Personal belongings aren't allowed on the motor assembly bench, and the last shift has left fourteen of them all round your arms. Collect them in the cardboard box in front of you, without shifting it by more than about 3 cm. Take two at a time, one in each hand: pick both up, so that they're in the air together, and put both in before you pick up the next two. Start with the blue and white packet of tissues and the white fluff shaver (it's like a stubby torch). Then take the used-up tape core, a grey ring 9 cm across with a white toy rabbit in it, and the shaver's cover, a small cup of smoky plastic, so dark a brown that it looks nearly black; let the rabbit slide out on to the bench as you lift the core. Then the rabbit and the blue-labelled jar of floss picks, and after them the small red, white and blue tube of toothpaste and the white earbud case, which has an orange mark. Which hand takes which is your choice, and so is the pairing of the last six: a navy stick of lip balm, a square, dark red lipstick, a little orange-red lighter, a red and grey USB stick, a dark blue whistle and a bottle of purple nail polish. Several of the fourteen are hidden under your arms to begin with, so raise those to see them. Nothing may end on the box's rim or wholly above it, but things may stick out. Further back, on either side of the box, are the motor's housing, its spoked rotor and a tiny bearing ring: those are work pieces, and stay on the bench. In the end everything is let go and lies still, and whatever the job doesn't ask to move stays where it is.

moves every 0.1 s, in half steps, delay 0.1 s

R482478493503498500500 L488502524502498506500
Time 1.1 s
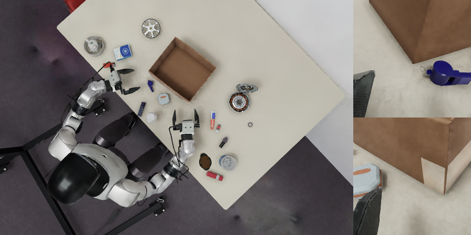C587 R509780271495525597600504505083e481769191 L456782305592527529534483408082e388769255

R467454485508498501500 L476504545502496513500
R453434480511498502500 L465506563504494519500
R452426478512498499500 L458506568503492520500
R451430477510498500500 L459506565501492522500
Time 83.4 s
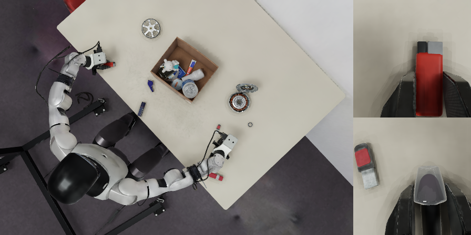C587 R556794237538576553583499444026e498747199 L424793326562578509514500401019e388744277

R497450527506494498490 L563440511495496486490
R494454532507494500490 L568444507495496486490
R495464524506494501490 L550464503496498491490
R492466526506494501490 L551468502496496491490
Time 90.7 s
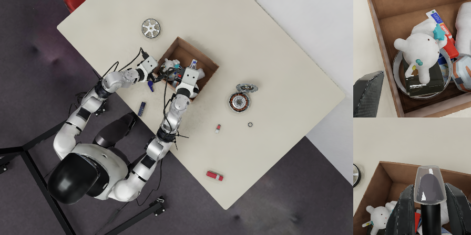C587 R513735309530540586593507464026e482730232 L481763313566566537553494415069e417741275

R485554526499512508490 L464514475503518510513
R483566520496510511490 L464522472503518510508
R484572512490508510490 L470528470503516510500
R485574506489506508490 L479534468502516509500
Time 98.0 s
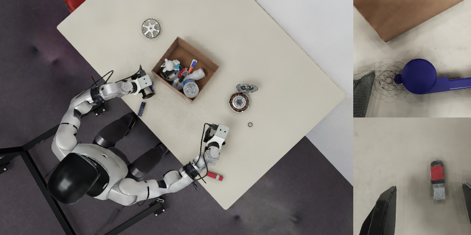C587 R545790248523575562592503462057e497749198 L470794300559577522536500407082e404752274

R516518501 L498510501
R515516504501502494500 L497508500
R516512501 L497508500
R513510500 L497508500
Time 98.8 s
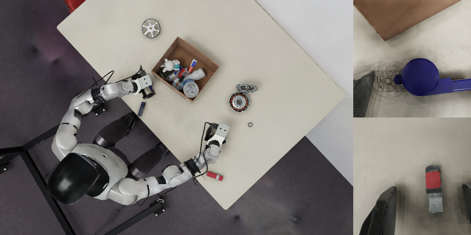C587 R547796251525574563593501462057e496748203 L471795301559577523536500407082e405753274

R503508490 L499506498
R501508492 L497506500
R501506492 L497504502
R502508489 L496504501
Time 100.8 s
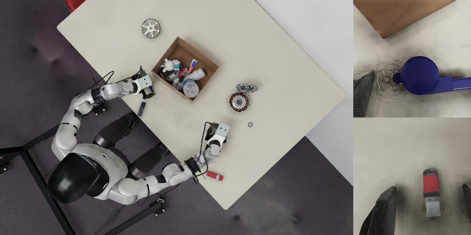C587 R548796251525573563593500463057e496747204 L470796300559577522536500407082e405753274

R501506492
R500506490
R500506490
R501506492
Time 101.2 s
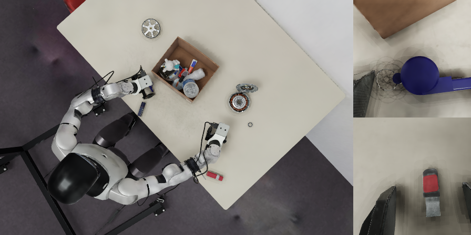C587 R548796251526574563593499463057e496748204 L470796300559577522536500407082e405753274

R503506490
R502506489
R503506490
R501506492
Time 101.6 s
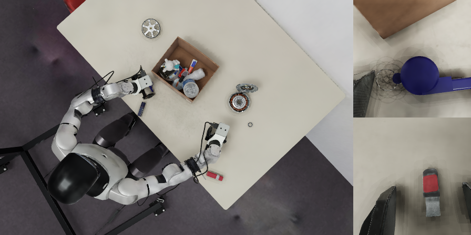C587 R548796251525573563593500463057e496747204 L470796300559577522536500407082e405753274

R500508490
R501506492
R501506492
R502506489
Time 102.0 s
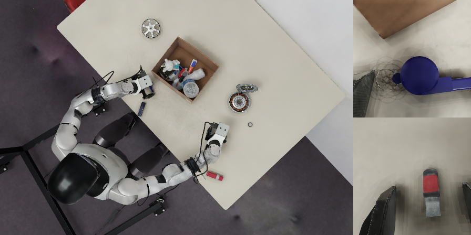C587 R548796251525573563593500462057e496748204 L470796300559577522536500407082e405753274

R500506490
R500506490
R500506490
R503506490
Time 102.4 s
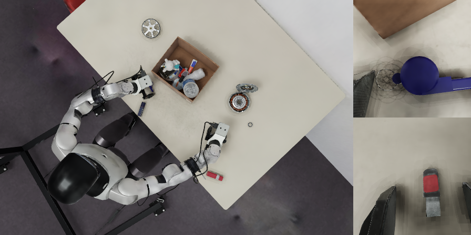C587 R548796251526574563593500463057e496748204 L470796300559577522536500407082e405753274

R503506490
R502506489
R500506490
R501506492
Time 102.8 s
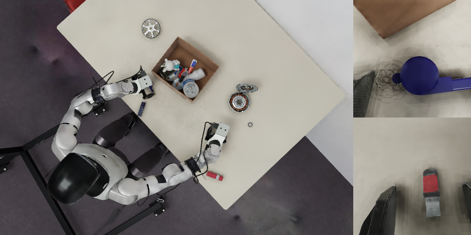C587 R548796251526573563593500463057e496747204 L470796300559577522536500407082e405753274

R501506492
R502506489
R501506492
R501506492
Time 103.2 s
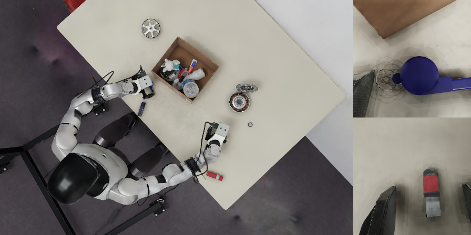C587 R548796251525573563593500463057e496748204 L470796300559577522536500407082e405753274

R500508487 L500500503
R501510484 L498500504
R501510484 L499500506
R502510486 L499498506
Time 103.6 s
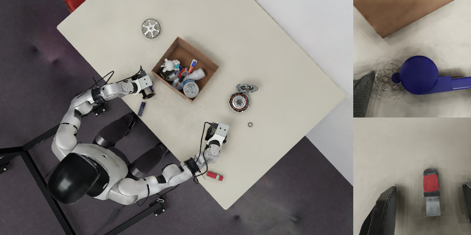C587 R548796251525573563593499463057e496748204 L471796300559577522535499406082e405753274

R502510486497504502460 L498498507503498500460
R501510484497504502460 L498498504503498500460
R499510488498504504460 L498498504503498500460
R496510491498502504476 L500498503500500500460
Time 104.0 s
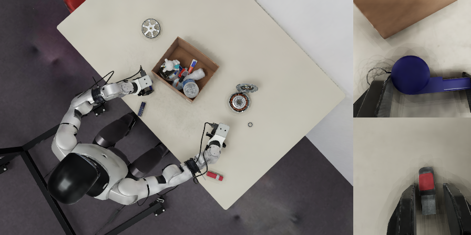C587 R548796250527573562593498463015e496748203 L470796301559577523536501407051e405753274

R496510491499504506486 L500498503500500500460
R497510492499502506486 L500498503500500500460
R493490508500502507486 L490466503496502498490
R491472522502500506490 L480434500492504496490
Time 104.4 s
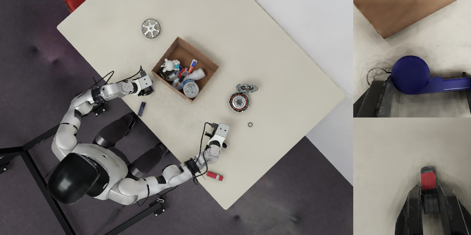C587 R548796250526574562592499462015e496748203 L470795301559578523536501407051e404751274

R484446542505496504490 L479392498488508491490
R481424559508496501490 L486370495486510488490
R475412568510496500490 L504362499488508484490
R471410569510496500490 L521366502489506481490
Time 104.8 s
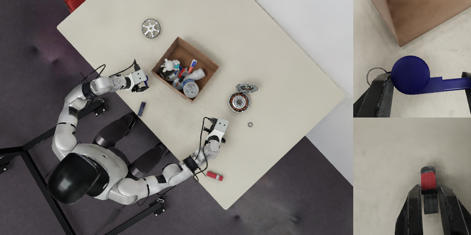C587 R544786259523573564594502465015e497746205 L467775302564575517532495405051e403745278

R468424558510496500490 L548406507490498480490
R470434547508496501490 L560444518491492482490
R471440541508498501490 L571468519494488482490
R483452530507500500490 L549478523499490488490
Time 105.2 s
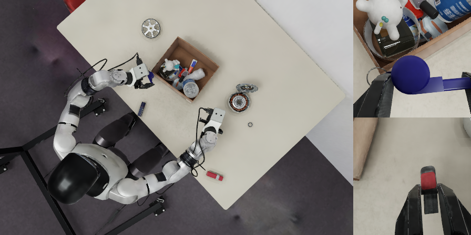C587 R538776268520571567595504468015e497744208 L478762303572568514531486406050e409738279

R481452529507500500490 L551490519499488488490
R480446530510500500490 L563498518500486487490
R472438536512498499490 L581498515500484483490
R480450527510498500490 L557496520503484488490
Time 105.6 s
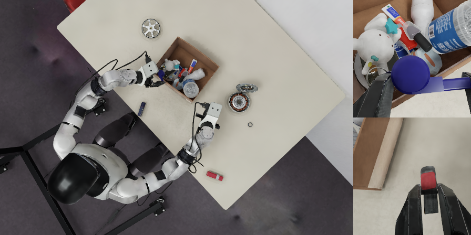C587 R534769273519570569595505469015e496742211 L490761303576562517535482408050e417737276

R477448527509498498490 L555502517502482489490
R475446526510500500490 L559504509500480487490
R470442527510498500490 L565506504499480486490
R478448521510500500490 L550502510500480487490
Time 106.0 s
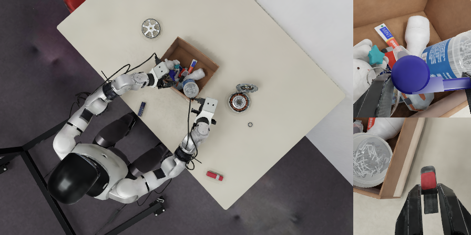C587 R529762277518568571596505471015e495741213 L500764303578557524543478412050e425737272

R485456516507500500490 L528510511501486492490
R485462513507500500490 L510518510502492496490
R488466511507500500490 L503518508503496498490
R490470510507500500490 L502518503502498499490
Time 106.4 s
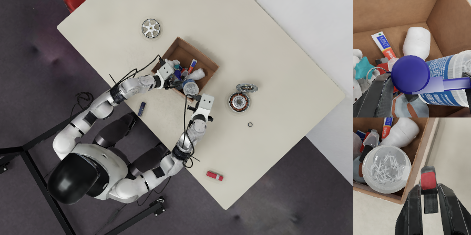C587 R525758279518567572596505472015e495739215 L504767305579555529548476415050e429737269

R493470510507500500490 L504514502
R494472509507500500490 L502514503500498500490
R494474509507500500490 L501514502
R494474509507500500490 L501512502
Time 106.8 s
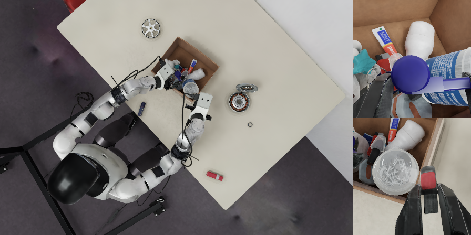C587 R524756280517567572596506472015e495739216 L504770305578555529549475416050e430738268

R496474508507500500490 L501508502
R499478506507500500490 L501504502
R501482504
R502482503
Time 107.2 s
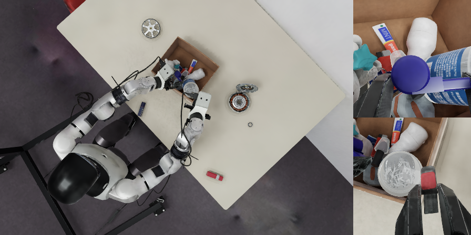C587 R523755281517566573596506473015e494738217 L504772305578555530549475417050e430739268

R502484503 L503496500
R504486502 L503496500
R504486502 L503496500
R504486502 L503492500
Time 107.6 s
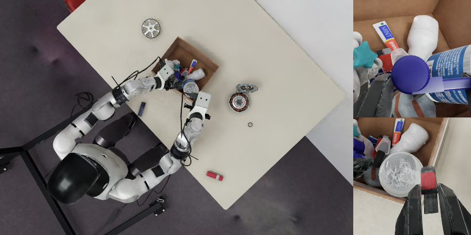C587 R523755281517566573596506473015e494738217 L504773305578555529549475417050e430739268

R504486502 L503492500
R504486502 L503490500
R504486502 L501494502
R504486502 L503494500
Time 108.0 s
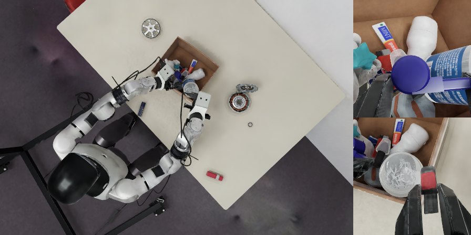C587 R523754281517566573596506473015e494738217 L504772305578555529549475416050e430739268

R504486502 L501494502
R504486502 L501494502
R504486502 L503492500
R504486502 L503492500
R504488502 L503492500
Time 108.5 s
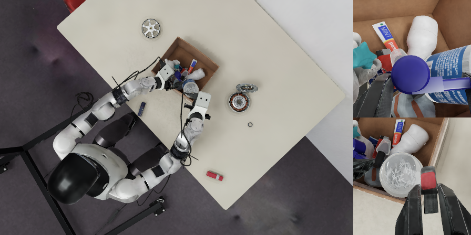C587 R523754281517565574596506473015e494738217 L504772305578555529549475417050e430739268

R504492502 L503492500
R503494500 L503492500
R503496500 L501492502
R503496500 L503492500
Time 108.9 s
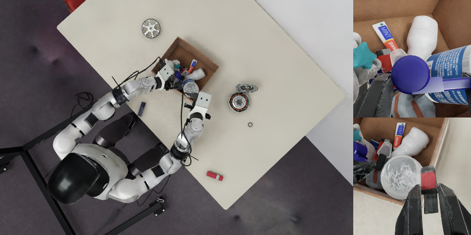C587 R523753281517565575596506473015e494738217 L504772305578555530549475416050e430739268

R503496500 L501494502
L501494502
L501494502
L501496502
L501496502
L501496502
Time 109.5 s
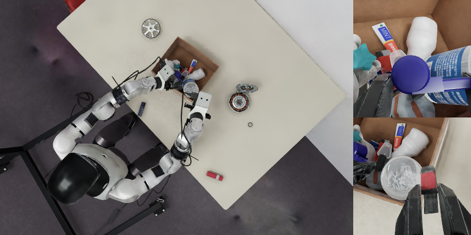C587 R523753281517564575596506473015e494738217 L504772305578555530549475416050e430739268

L503494500
L503494500
L503494500502500499516
L501494502502500499516
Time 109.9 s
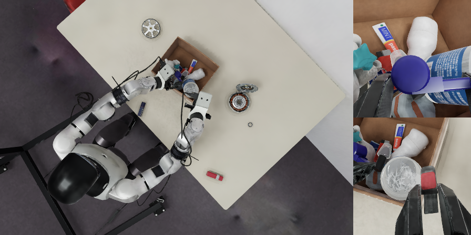C587 R523753281517564575596506472015e494738217 L504772305578555530549475416051e430738268

L503494500502500499514
L502496499
hold
L500496500
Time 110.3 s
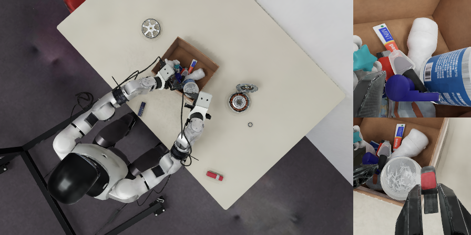C587 R523753281517564575596506472015e494738217 L504772305578554530549476416065e430738268

R506498511500506500490 L498470501
R512494523503510500490 L500444500500502500500
R505500536506510501490 L492444499508516497500
R496508542503510500490 L486460498514528492500
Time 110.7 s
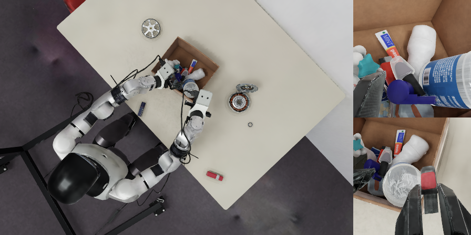C587 R524751285520563575595507469015e493736220 L504765306579554529547477415065e428738270

R481512551503508500490 L467472492518538494505
R474512556503508500490 L456474480518542501505
R469516555503508500490 L444476464518544507508
R466516552502508499490 L442482448514546509506
